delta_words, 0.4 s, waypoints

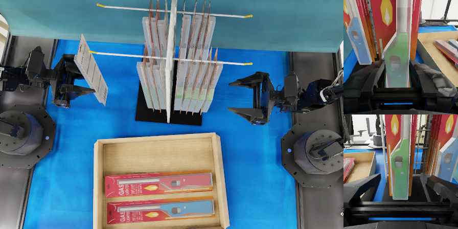R 185 765 266, -100 -1 9, 9 0 100, 69. L -219 747 299, 99 5 -10, -10 -1 -100, 36. Camera 916, 1 96 27, 100 -1 0

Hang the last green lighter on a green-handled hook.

R right 0 open 1 L right 6 down 4 away 1 tipaway 1 cw 1 tipleft 3 close 36
